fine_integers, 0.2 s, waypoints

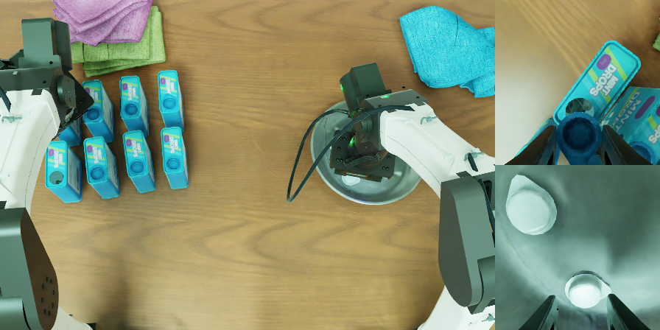R 327 -169 35, 2 1 -100, -18 -98 -1, 32. L 389 333 127, 30 31 -90, 71 -71 -1, 29. Camera 28 38 915, 33 -2 -94, 0 -100 2
32739,-16895,3468,-31211,2851,-329,3152,38851,33265,12734,-26850,-11073,-5970,2945

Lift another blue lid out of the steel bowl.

32065,-17072,2143,-31329,3001,230,3143,39429,33691,11355,-26909,-11068,-6115,1846
